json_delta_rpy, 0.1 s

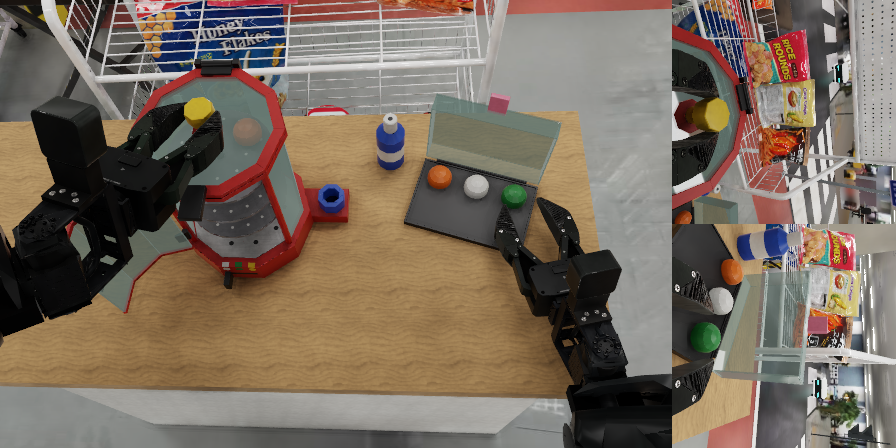R 556 -401 41, 96 18 -22, 19 -98 0, 47. L 566 4 282, 87 -32 -36, -35 -94 -1, 31. Camera 151 -204 851, 43 8 -90, 1 -100 -9

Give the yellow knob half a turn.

{"right": {"grip": 0.53}, "left": {"position": {"x": 0.2, "y": 0.8, "z": 0.8}, "rotation": {"roll": -0.2, "pitch": -0.1, "yaw": 2.9}, "grip": 0.23}}
